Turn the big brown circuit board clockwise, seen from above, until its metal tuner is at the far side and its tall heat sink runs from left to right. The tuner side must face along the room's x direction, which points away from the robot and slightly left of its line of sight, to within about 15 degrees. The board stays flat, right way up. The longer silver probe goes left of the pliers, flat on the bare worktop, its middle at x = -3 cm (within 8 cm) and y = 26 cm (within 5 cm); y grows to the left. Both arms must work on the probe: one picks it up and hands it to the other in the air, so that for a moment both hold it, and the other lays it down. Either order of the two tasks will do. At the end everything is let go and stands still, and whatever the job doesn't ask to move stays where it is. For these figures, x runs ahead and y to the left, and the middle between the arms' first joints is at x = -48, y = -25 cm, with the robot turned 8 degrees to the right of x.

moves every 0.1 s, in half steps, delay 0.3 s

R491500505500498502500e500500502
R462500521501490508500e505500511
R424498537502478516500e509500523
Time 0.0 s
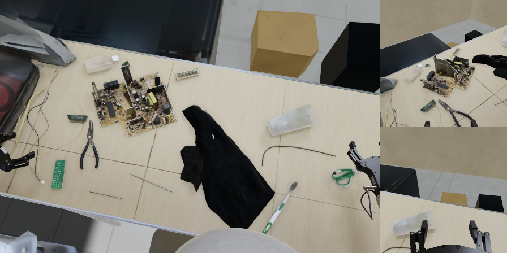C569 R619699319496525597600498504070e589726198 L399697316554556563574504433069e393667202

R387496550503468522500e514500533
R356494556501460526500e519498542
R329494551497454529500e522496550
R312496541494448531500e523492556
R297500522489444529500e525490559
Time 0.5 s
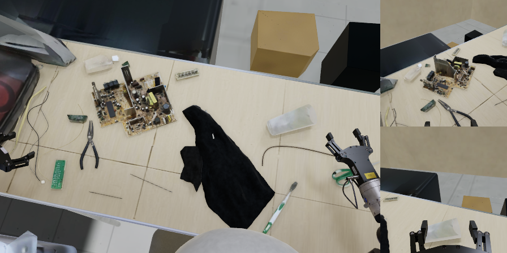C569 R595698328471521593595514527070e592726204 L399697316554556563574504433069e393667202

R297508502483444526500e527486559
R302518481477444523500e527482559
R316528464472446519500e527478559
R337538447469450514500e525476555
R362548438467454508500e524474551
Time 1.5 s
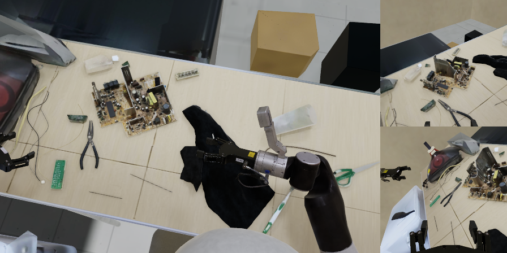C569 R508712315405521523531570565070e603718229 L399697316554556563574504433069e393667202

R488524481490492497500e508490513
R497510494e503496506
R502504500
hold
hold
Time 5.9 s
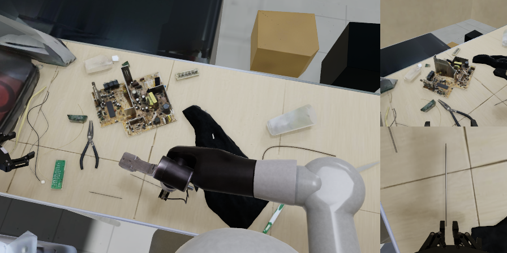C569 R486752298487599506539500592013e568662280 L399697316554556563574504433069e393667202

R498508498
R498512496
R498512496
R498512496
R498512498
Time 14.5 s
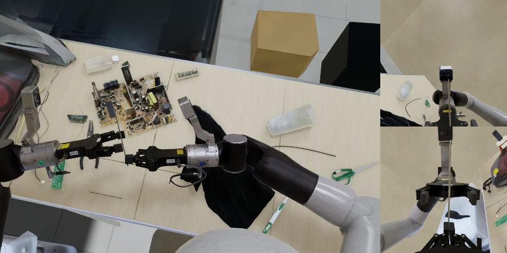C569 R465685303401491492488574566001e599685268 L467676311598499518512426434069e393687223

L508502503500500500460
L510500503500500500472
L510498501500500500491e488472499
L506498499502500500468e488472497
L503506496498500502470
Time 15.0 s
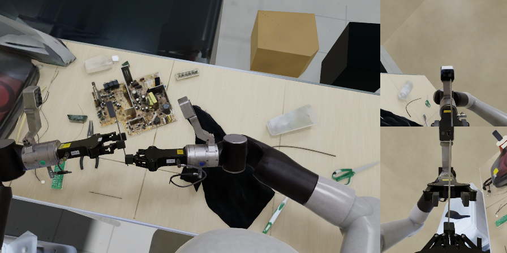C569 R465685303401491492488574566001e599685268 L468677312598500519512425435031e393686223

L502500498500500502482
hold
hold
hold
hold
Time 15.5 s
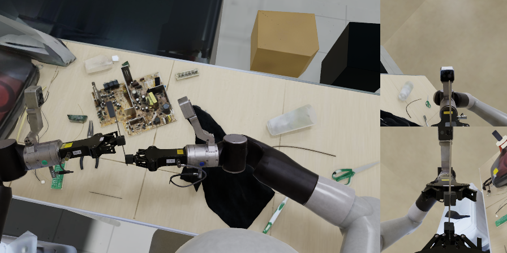C569 R465685303401491492488574566000e599685268 L468676312598500519513426434002e392684223

hold
hold
hold
R500500500500500500514
R500500500500500500512
R500500500500500500510
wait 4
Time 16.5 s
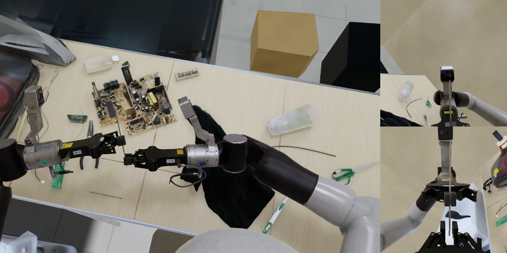C569 R465685303401491492487574566011e599685268 L469676312598500519513426434002e392683223

R494500499
R490500497
R492500499
R496502500500500500488
R500502502500500500488
R500500502500500500495
hold
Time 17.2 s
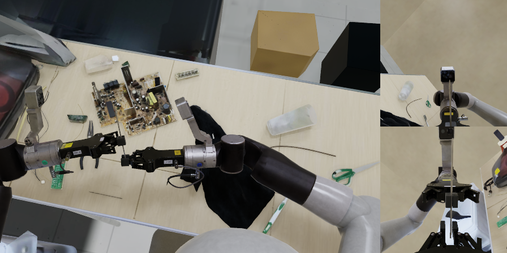C569 R463684302401491492487574566008e598685268 L469676312598500519513426434002e392683223

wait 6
R502500500500500500525
R502500500500500500525
R500500500500500500519
hold
hold
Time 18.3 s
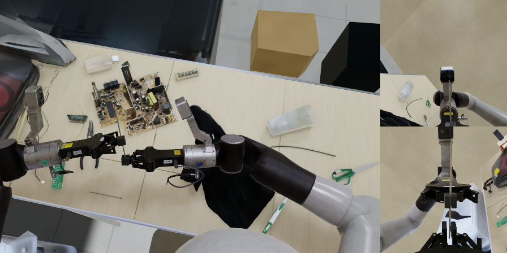C569 R463685302401491491487574566022e598685268 L469677312598501519513426434002e392683223

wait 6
R515496504500504502500e511508491
R550486516497510506500e536528467
R600482530493520513500e566548432
R641488535492528513500e589558399
R667504528495532505500e596550374
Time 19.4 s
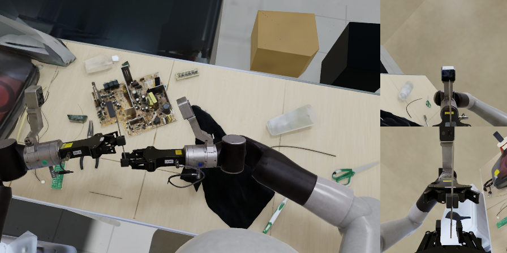C569 R467683303401488494487574566025e603688263 L469676312598500519513426434002e392683223

R669516514498534496500e592534362
R649526498501530490500e577512368
R615528488501522488500e558498392
R569522488501514490500e534492431
R527514493499506494500e515496470
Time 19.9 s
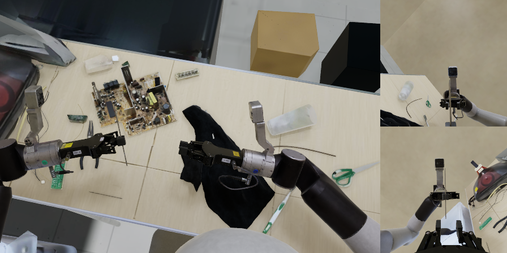C569 R505682309403486520503575567025e621696239 L469676312598500519513426434002e392683223

R505506495
hold
hold
hold
hold
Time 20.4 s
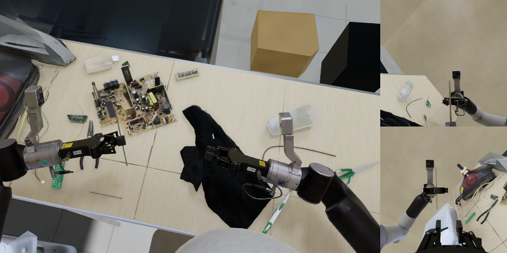C569 R514684307404491526511574566025e627696227 L469676312598500519513426434002e391683223

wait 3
L493512507496498502498e496494502
L477542525490494515498e489478511
L450584550482488532498e481454524
L420620568473484546498e475434539
L392646573466482556498e476422555
L368658574466482567498e483418575
L349658570465484575498e491418592
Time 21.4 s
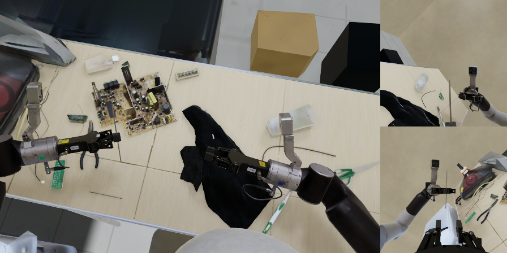C569 R514685307404491526511574566025e627696227 L459692321594522525532423445002e389675229

L339648566465486577498e505426606
L340632560467490575498e518442617
L351616552470494572498e532462619
L371600546474496568498e542480616
L390580541477498561498e549496607
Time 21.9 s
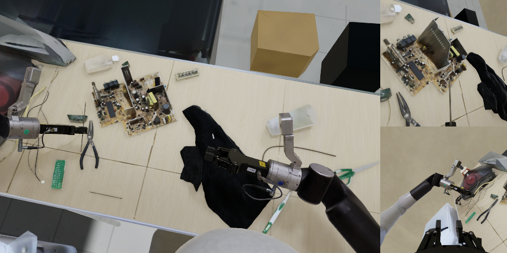C569 R514685307404491526511574566025e627696227 L420730339555581520583450474002e389658250

L415566534480500551498e551512593
L441554525485502540498e547520575
L460542517487502530498e539520554
L477524509492500517498e524514531
L492510503497500506498e510506513
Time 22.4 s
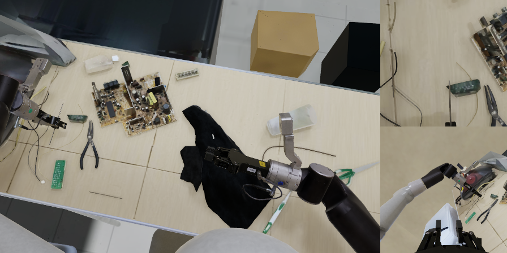C569 R514685307404491526511574566025e627696227 L394750349508600503598493481002e398655273

L494502501
L496500500
L496500500
L496500500
L496500500
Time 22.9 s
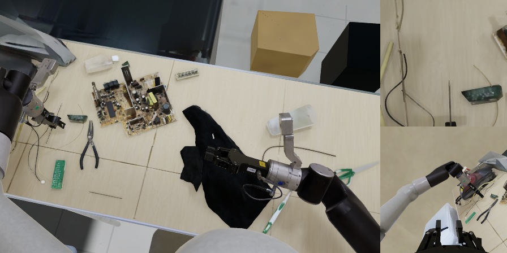C569 R514685307404491526511574566025e627696227 L391753350501600500598499480002e402657279

L496500498
L496500498
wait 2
L498504500
L498508500
L500508502
L500508500
L500510502
L500510502e509486511
L500508502e509484511
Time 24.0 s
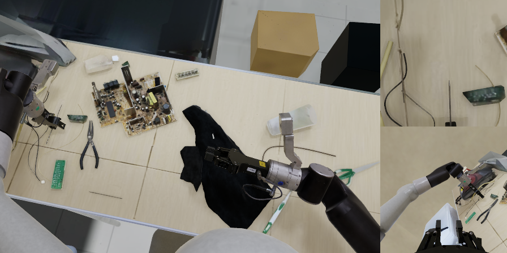C569 R514685307404491526511574566025e627696227 L391755350500600500598500480002e403657280

L496504502
L498502504
L500506504
L500508502
L500506502e511486511
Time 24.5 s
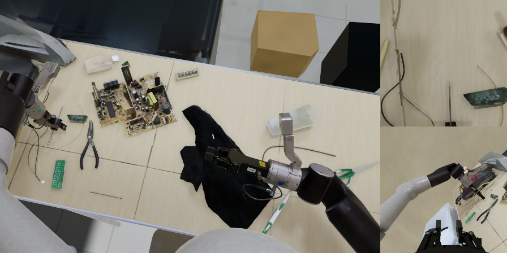C569 R514685307404491526511574566025e627696227 L391757350500600499598500480002e405656282

L500506502e514482512
L495502505
L498502504
L500504502
L500508502
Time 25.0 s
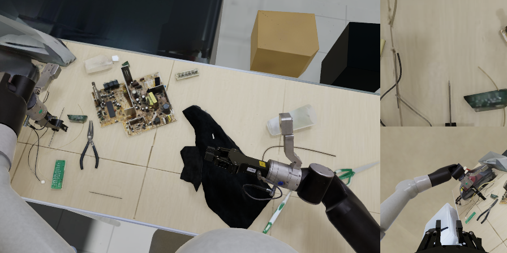C569 R514685307404491526511574566025e627696227 L391759349501600499598499480002e406654284

L500500500
L500500500
hold
hold
hold
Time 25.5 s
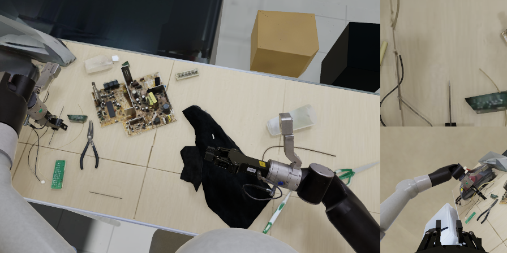C569 R514685307404491526511574566025e627696227 L391759350500600500598500481002e407655284

hold
L500498500500500500514
L500494500500500500510
L500492500500498500507
L502492498
L502494502
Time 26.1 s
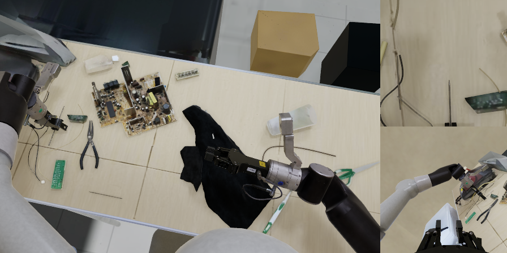C569 R514685307404491526511574566025e627696227 L391758350500600500598500480010e407654284

L502496502e504490503
Le504490503
L500496504
L502498504
L502498504
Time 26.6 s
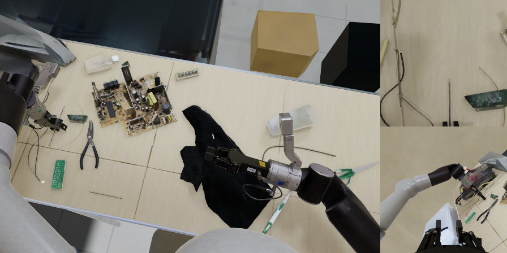C569 R514685307404491526511574566025e627696227 L390758350500600499598500481010e407653284

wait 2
L502486502
L502476502
L519456506508498499508
L537442508512494499508
L571432518522488497505
L590432525528486499500
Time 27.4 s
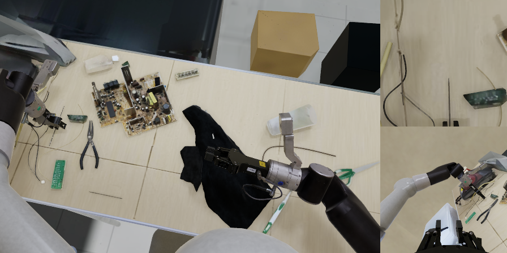C569 R514685307404491526511574566025e627696227 L391755350499600500598501481012e406651283

L604430524530486496511e465486446
L610426523532484496511e475486457
L603426522530486498507
L597432521528488499500
L597432523530486498510
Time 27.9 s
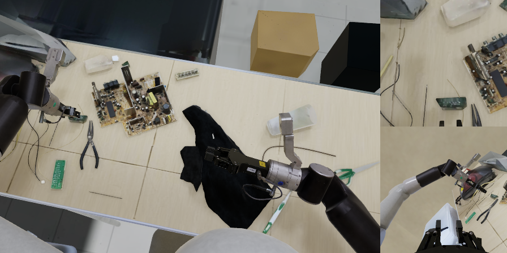C569 R514685307404491526511574566025e627696227 L412737356497597524600504497027e397646271

L597432521530486500510
L597432521528486501507
L601434520528488501500
L597434521528488501507e527490537
L597438519526488501507e534494544
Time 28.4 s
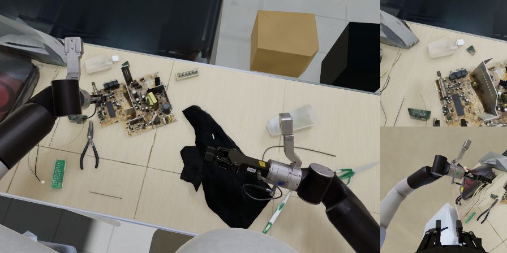C569 R514685307404491526511574566025e627696227 L433722361492589545599503512036e396644269

L576458511518492500505
L557472505512498501500
L527486503506498499500
L512496501e503510506
Le498512500
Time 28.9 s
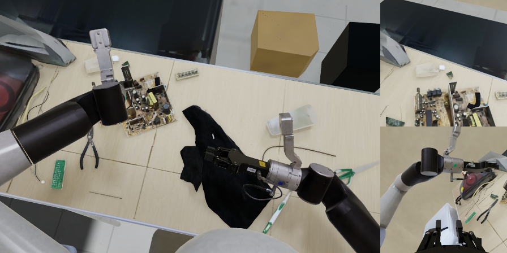C569 R514685307404491526511574566025e627696227 L455707367484576563597500524044e403641278

hold
hold
hold
hold
hold
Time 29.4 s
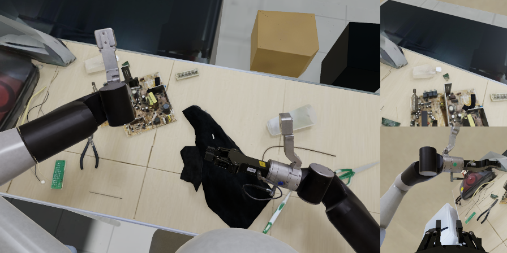C569 R514685307404491526511574566025e627696227 L456706367485576564597499524044e405643280

hold
L497512506e502506504
L493542525502496500500e510520517
L489582540502494500500e518540530
L487614544502494502500e524558535
L484628536e524566531
L486620520498498502500e521560524
L489584507e514542514
L498538500e507520507
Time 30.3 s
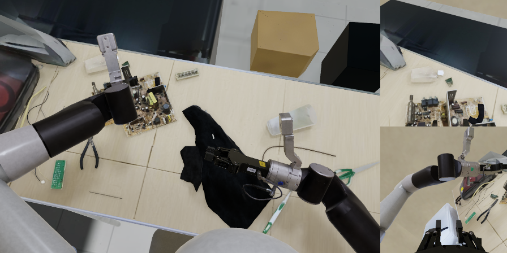C569 R514685307404491526511574566025e627696227 L453726377482573566596499528044e407650285

L502508500
L504498502
L504500502
L504500502
hold
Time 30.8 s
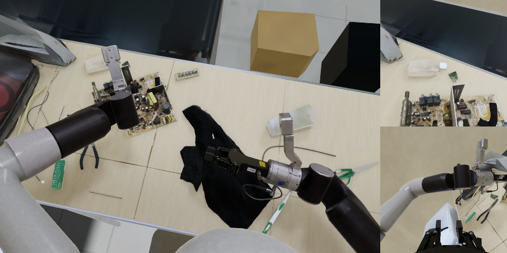C569 R514685307404491526511574566025e627696227 L451736378481573565596500529044e410657287

hold
L502500500500500500460
L502500500500500500460
L502500500500500500468
L500500500500498500488
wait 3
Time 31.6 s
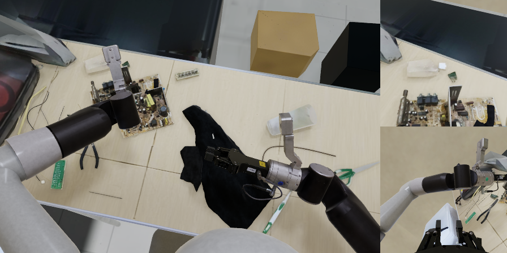C569 R514685307404491526511574566025e627696227 L451736378480573565596500529003e410657287

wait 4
L504500502500506500497
L508500503500510500497
L510500503500514500497
L512500501500518500497e498470498
L510500497500520500497e498466496
L509500495500522502497
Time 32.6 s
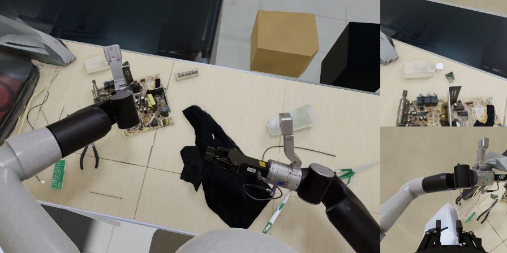C569 R514685307404491526511574566025e627696227 L453736379483573566597500525003e410657287

L507500493500524502497
L505500491500524500497
L502500486500526500497e481480480
L500500484498526500497e481478478
L498498480498528502497
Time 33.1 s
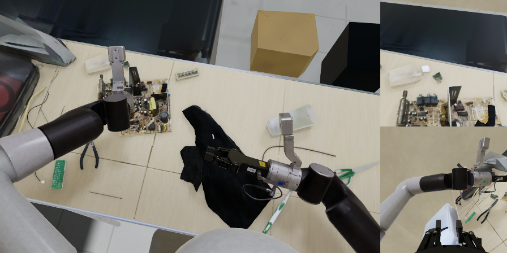C569 R514685307404491526511574566025e627696227 L456736378498573569600500503003e407652284

L497500478500530500497
L497500476500530500497
L497500476500530500497
L499500474500532500497
L497500474498532500497
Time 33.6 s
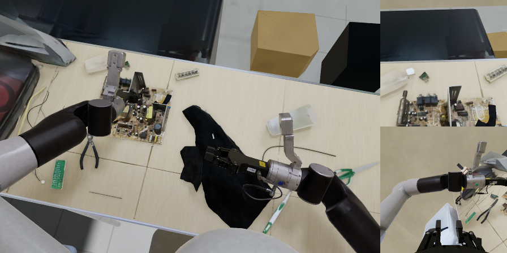C569 R514685307404491526511574566025e627696227 L457736374517573566597500476003e401650277

L499500476498532500497
L499500478500532500497
L504500479500532500497
L504500481500532500497
L508500485500532502497
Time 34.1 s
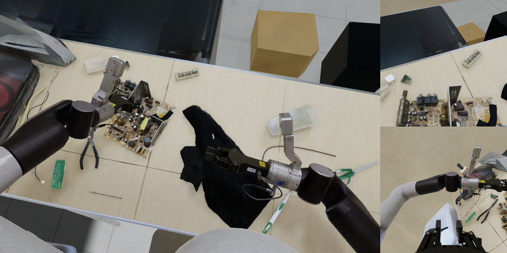C569 R514685307404491526511574566025e627696227 L458736368535573559586500449003e397650272

L510500487500532502497
L517500488500534500497
L517500490500534500497
L510500497500518502497
L510500499500516502497
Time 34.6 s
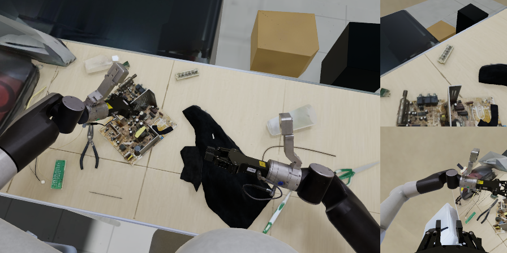C569 R514685307404491526511574566025e627696227 L461736363551573545566500425003e397649271

L515500494500524500497
L512500497500520500497
L510502497500518500497
L512500497500520500497
L512500497500518502497
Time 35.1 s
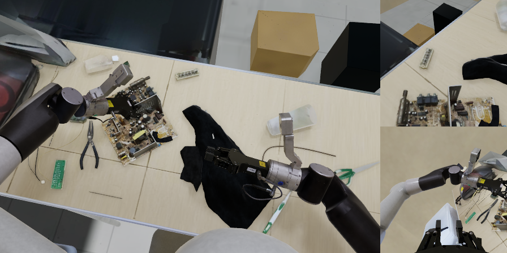C569 R514685307404491526511574566025e627696227 L465736361560573532547500412003e400648276

L512502497500518502497
L511500495500520500497
L507500495500518500497
L505502495500518500497
L507500493500520502497
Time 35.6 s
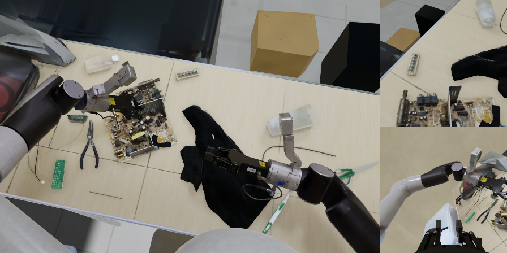C569 R514685307404491526511574566025e627696227 L469736360565573521531500405003e404648281

L505502495500516502497
L503500494500516500497
L501500492500518500497
L500502496500512500497
L499502494500510500497
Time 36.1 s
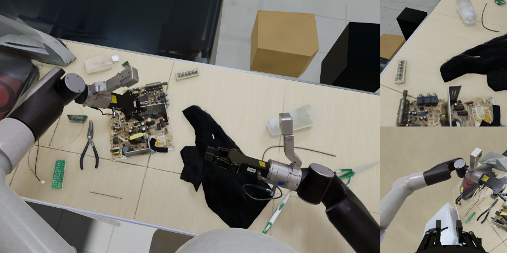C569 R514685307404491526511574566025e627696227 L470736358568573510515500401003e408648285

L497500490500512502497
L497502492500510502497
L495502495500510500497
L495500493500510500497
L495502495500506502497
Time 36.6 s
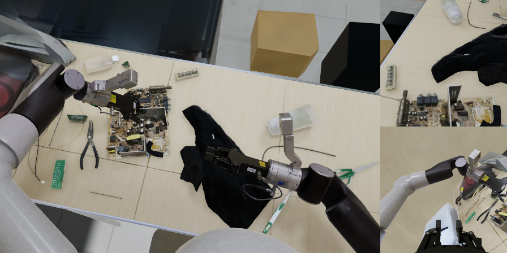C569 R514685307404491526511574566025e627696227 L470736356568573503505500400003e410649287

hold
hold
hold
hold
L498500498500502500514
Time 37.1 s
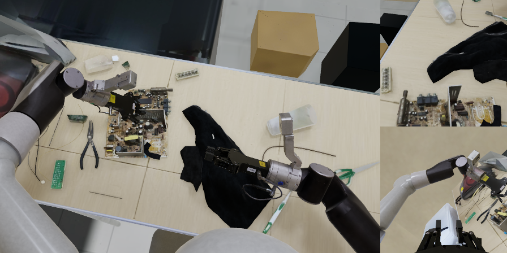C569 R514685307404491526511574566025e627696227 L469736355568573500500500400003e411649288

L498500500500500500505
hold
hold
hold
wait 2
L500498498500500500513
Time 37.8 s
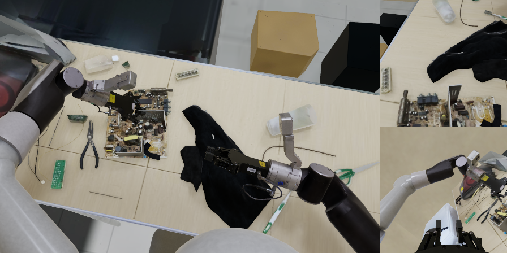C569 R514685307404491526511574566025e627696227 L469736355568573500499500400006e411649288

L496496498500500500513
L482480500500500500519
L468468500500500500512
L456448501502500500517
L448436500502498500512
L445416495502498500520
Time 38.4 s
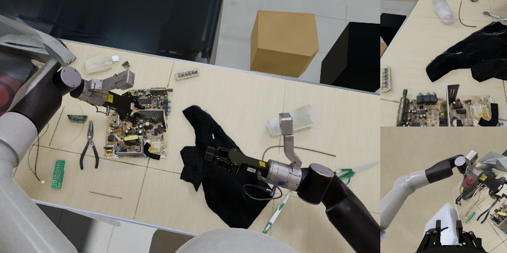C569 R514685307404491526511574566025e627696227 L466733354568573499499499400027e409647285

L444406485500500500514
L446400484502500500526
L448402486504498500519
L461424491504498498512
L473446495
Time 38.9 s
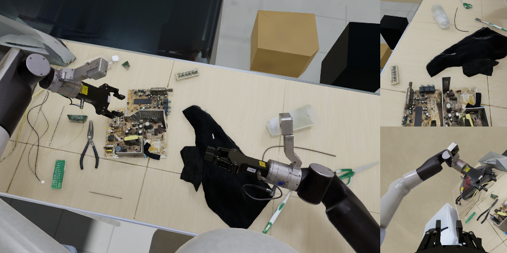C569 R514685307404491526511574566025e627696227 L452713351568574498499499400056e403642278

L484474498
L490488501
hold
hold
hold
